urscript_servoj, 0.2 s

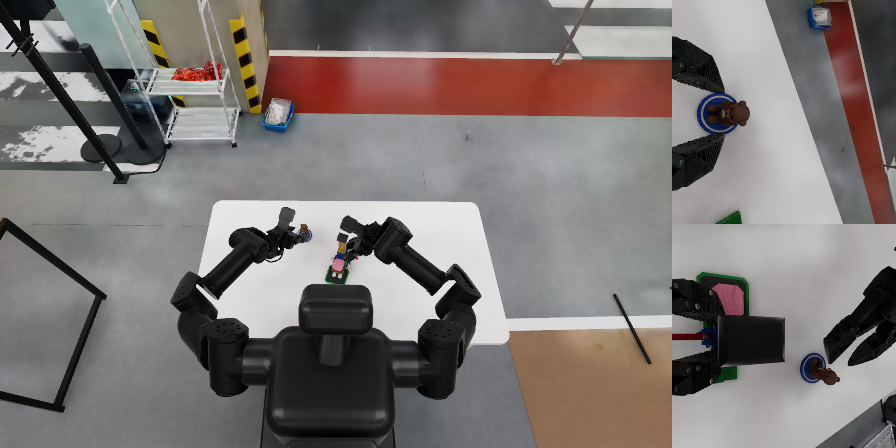R joints -49 -30 56 -98 -11 61 48, 507 -40 99, 17 48 -86, 96 -29 3, 28. L joints -44 39 -53 -88 63 43 15, 612 148 77, 65 -30 -70, -43 -90 -2, 47. Camera -189 -4 1384, 54 0 -84, 1 -100 1
servoj([-0.8587, -0.5287, 0.9746, -1.7044, -0.1840, 1.0605, 0.8292]) # right
rq_move(180) # right
servoj([-0.7746, 0.6827, -0.9198, -1.5314, 1.0976, 0.7514, 0.2611]) # left
rq_move(128) # left

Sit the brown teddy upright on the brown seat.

rq_move(187) # right
servoj([-0.7828, 0.6504, -0.9387, -1.4732, 1.0677, 0.7268, 0.2343]) # left
rq_move(125) # left
